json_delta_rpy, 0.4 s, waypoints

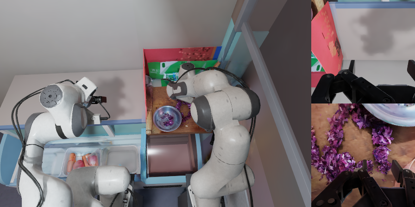R 549 -154 70, -1 0 -100, 42 91 -1, 46. L 345 314 405, 48 0 -88, -3 100 -2, 87. Camera -102 -1 1136, 51 2 -86, 0 -100 -2

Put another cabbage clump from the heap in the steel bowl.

{"right": {"position": {"x": -1.0, "y": 7.4, "z": -53.8}, "rotation": {"roll": -0.1, "pitch": -0.6, "yaw": -4.3}, "grip": 0.53}}
